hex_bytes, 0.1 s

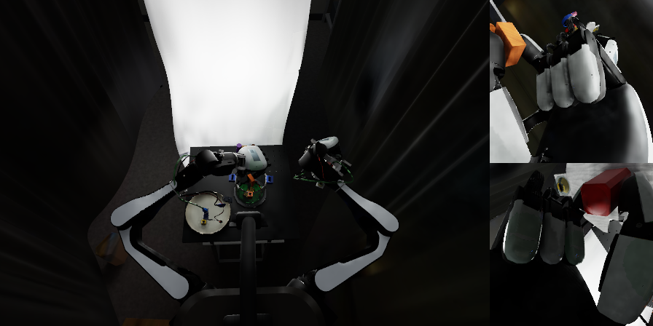R 349 943 592, 4 100 -4, -44 -2 -90, 26, tips 39 97 69, 43 48 76, 23 76 1, 39 72 -12, 53 71 -25. L 34 896 508, 25 87 -42, 86 0 51, 12, tips 33 -92 74, 36 -57 80, 15 -76 10, 30 -76 -4, 44 -76 -15. Camera 1157, 1 84 54, 100 -1 0

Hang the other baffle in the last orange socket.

800800800800800800FFF8008008008008008008008008008008008008008008008088087F98AF7F0963FFF800800800800800800800800800800800800800800800
